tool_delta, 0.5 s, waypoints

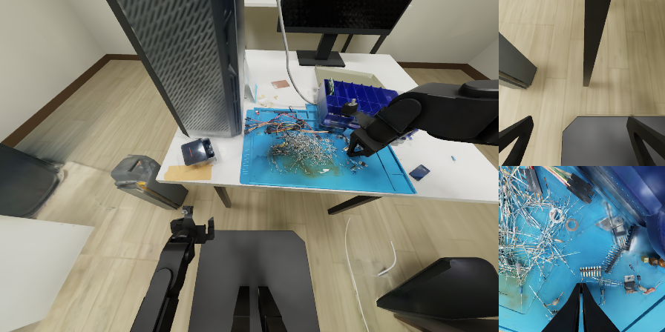R 301 334 236, -3 100 7, 88 -1 48, 3. L -194 581 89, 0 76 65, 100 0 -1, 99. Base. Camera 349, 0 87 50, 100 0 0

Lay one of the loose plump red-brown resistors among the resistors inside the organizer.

R503506466500495507497 L500500500500500500500
